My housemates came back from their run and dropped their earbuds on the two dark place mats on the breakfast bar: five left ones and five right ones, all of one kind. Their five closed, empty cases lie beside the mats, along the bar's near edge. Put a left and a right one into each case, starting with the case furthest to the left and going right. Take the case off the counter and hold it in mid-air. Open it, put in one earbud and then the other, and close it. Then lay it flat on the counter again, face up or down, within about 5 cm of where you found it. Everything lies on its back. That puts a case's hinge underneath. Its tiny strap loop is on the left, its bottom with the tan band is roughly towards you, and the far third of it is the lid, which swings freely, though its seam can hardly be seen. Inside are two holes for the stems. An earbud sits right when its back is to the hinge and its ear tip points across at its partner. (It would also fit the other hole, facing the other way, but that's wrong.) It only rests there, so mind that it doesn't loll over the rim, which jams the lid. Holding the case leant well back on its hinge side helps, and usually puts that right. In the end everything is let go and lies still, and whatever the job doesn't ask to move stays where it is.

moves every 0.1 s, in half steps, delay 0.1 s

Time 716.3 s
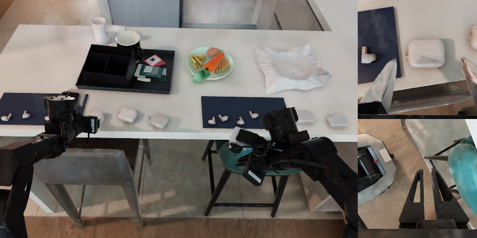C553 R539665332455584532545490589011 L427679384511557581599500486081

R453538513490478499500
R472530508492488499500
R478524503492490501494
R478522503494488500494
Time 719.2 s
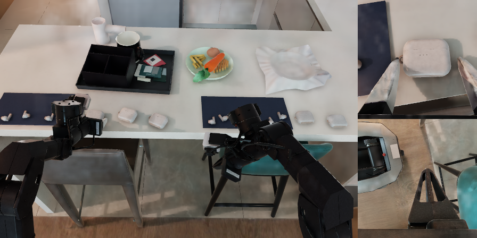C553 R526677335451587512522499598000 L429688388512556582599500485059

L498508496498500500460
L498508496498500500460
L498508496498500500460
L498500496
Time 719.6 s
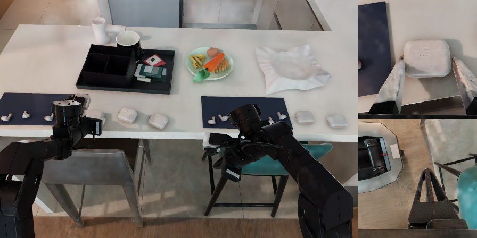C553 R526677335451587512522499598000 L429688388513556582599500485059

L500492496
L499470490
L497450486
L497456492
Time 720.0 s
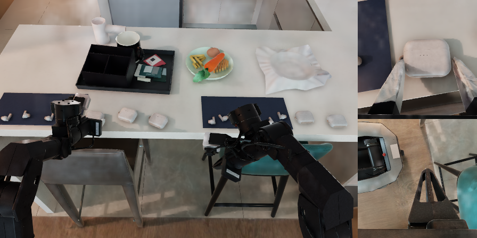C553 R526677335451587512522499598000 L429687386513559580599500485059

L498466502
L500486502
L500494502
L498496502
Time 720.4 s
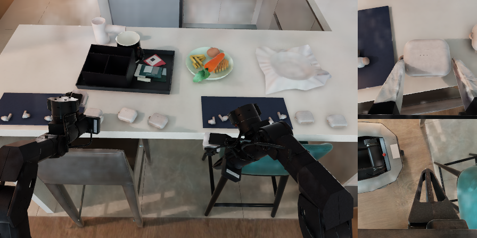C553 R526677335451587512522499598000 L429682386513557581599500484059

L498496502
L500496502
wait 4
R500498498 L511492489502508500490
L522484476506516500490
R498498496 L538480463508522497490
R498498496 L549482455510528495490
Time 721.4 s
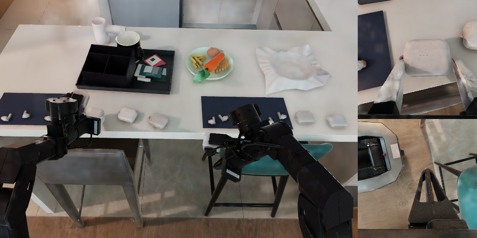C553 R526677335451587512522499598000 L431680384519555582597500477059

R498498494500502500500 L557488454510530495490
R498498494 L557494454508530497490
R498496494 L559498456508530495490
R498494494 L561498456508530495490
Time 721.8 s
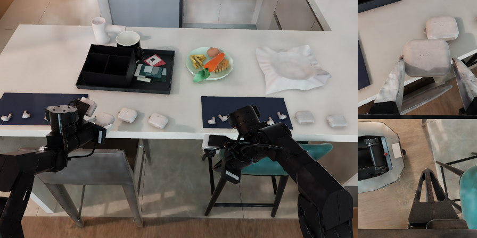C553 R525678334452587511522500597000 L444677375540547579589500455059

R498494494500502500500 L561502456508530495490
R498494496 L563504458508530493490
R500496496 L561506458508530493490
R500496494502502500500 L561506458508530493490
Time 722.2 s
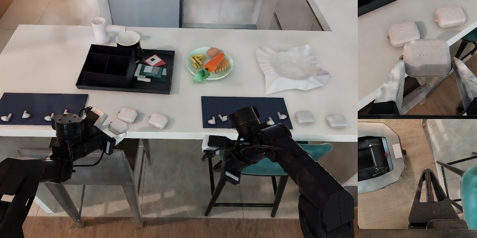C553 R525678334452587511523501597000 L454677368556541572579500439059

R500496494 L561508460506530494490
R498494494 L563512460506532494490
R498494496502502500500 L563514460503532492490
R500494496 L561518460501530492490
